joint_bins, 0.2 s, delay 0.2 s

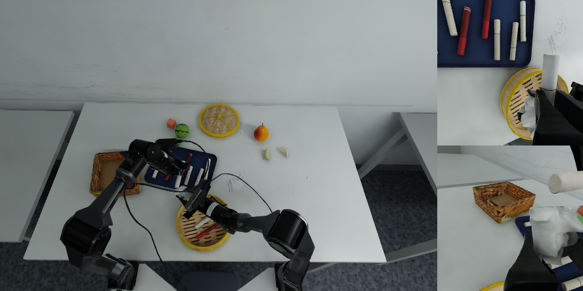R joints 56 104 -41 3 -45 -8, 262 93 148, 54 80 -24, 84 -53 10, 44. L joints -23 92 -85 -15 71 -12, 310 104 221, 15 -34 -93, -17 -93 32, 14. Camera -103 -31 1045, 54 -1 -84, 1 -100 2

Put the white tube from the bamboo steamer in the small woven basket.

124 131 127 121 126 132 97 128 128 128 128 128 128 0
